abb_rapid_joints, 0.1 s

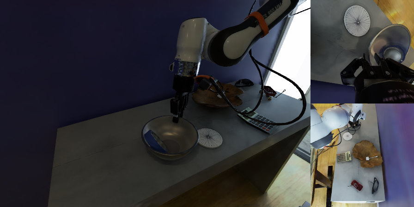R joints -5 58 51 -97 -41 135 31, 503 451 75, -11 20 -97, -46 86 23, 40. Camera 138 763 436, 74 -43 -53, -51 -86 -2
MoveAbsJ [-5.4,57.6,50.6,-97.2,-41.2,134.8,31.4], vmax, fine, tool0;
g_MoveTo 39.6;

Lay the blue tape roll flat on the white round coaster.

MoveAbsJ [-11.4,54.0,55.4,-102.6,-37.1,138.2,32.8], vmax, fine, tool0;
g_MoveTo 39.7;
